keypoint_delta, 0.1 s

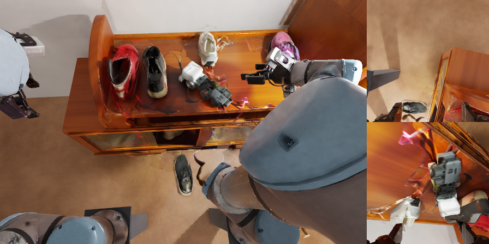R 263 573 475, -58 61 54, -76 -15 -64, 87. L -372 429 250, -4 100 -1, -28 0 96, 87. Camera 1420, 2 91 41, 100 -2 0

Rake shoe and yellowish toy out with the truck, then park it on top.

R462614489450427525475450496 L500500500499500504501500496
